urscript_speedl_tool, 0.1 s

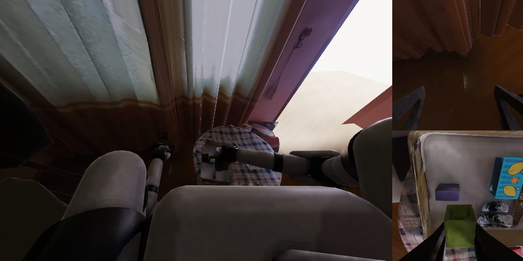R 141 626 302, -1 100 1, 12 -1 99, 31. L -221 644 464, -14 69 71, 97 22 -3, 89. Base. Camera 722, 0 72 70, 100 0 0

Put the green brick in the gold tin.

speedl(in_tool([0.142, -0.025, -0.001, 0.00, -0.01, 0.06]), a=5) # right
rq_move(179) # right
speedl(in_tool([0.000, 0.000, 0.000, 0.00, 0.00, 0.00]), a=5) # left
rq_move(1) # left
set_base([0.000, 0.000, 0.00])
